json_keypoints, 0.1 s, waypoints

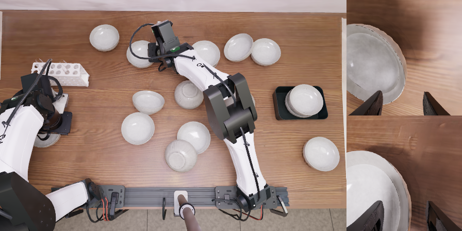R 533 63 49, 54 37 -76, 22 -93 -30, 39. L 216 374 89, -1 29 -96, 1 -96 -29, 39. Camera 59 -4 785, 28 -1 -96, 1 -100 1
{"right": {"points": [468.7, 18.9, 140.5, 526.4, 90.6, 58.1, 539.4, 35.7, 40.6]}, "left": {"points": [216.8, 338.9, 203.6, 216.1, 345.5, 80.2, 215.4, 401.8, 97.2]}}

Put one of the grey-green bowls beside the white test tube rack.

{"right": {"points": [467.7, 19.8, 139.2, 530.8, 73.2, 51.6, 535.2, 54.6, 45.7]}, "left": {"points": [217.9, 338.4, 203.4, 216.2, 345.9, 80.1, 215.7, 401.4, 97.2]}}
